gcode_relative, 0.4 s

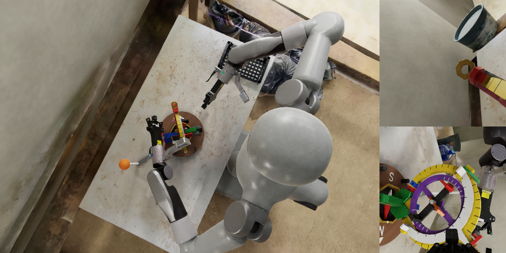R 301 -122 289, 19 93 -32, 24 28 93, 0. L 482 20 286, 54 -82 -20, -56 -17 -81, 0. Camera 256 127 1434, 6 -12 -99, -91 -42 0

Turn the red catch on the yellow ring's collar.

T1 G91 G1 X11.5 Y-17.2 Z-2.8 A-4.9 B16.8 C-3.7 S0.0
